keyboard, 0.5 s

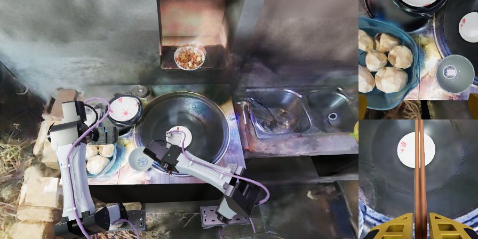R -19 845 344, 10 82 57, 99 -2 -14, 11. L -303 692 347, 0 90 43, 100 -2 4, 93. Camera 1157, 0 85 52, 100 -1 0

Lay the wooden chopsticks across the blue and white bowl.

R> a76 f7 s20 q10 j1 x11
